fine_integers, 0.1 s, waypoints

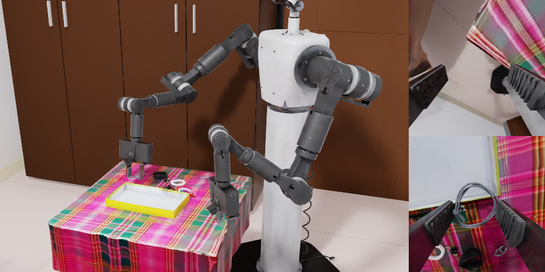R 651 -73 66, 12 16 -98, 64 -77 -5, 54. L 469 445 90, -5 3 -100, 4 -100 -3, 80. Camera 989 1678 878, -32 -88 -34, -94 34 0
65060,-7307,6576,-28396,-10196,-2615,5364,46876,44538,9011,-31090,-593,802,8000

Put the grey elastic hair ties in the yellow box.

68022,-937,8776,-27367,-12009,-4223,4861,46890,44535,9014,-31092,-603,793,8000
